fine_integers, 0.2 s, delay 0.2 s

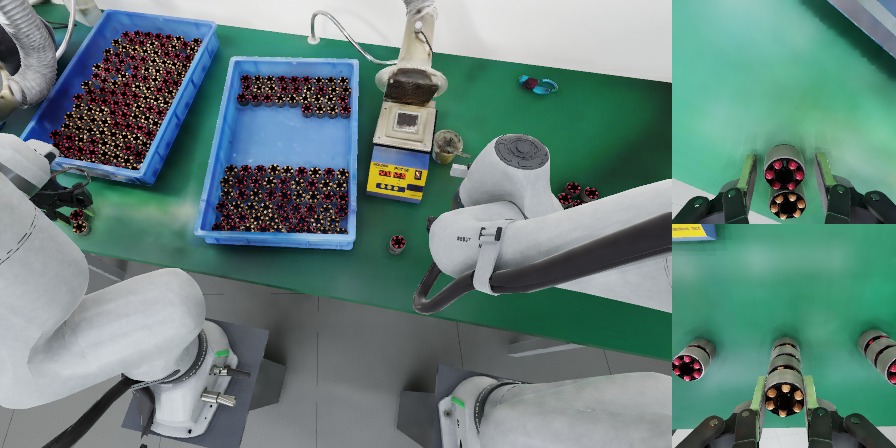R 320 -192 89, 0 -1 -100, 1 -100 1, 35. L 253 699 15, -1 -3 -100, 58 -81 2, 55. Camera -2 -3 831, 40 8 -91, 19 -98 0
31983,-19212,8895,31365,107,-68,3452,25346,69942,1537,29709,9500,-256,5527

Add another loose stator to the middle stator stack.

31858,-19228,8466,31379,115,-9,41,25223,70019,1571,29878,9543,-87,5508
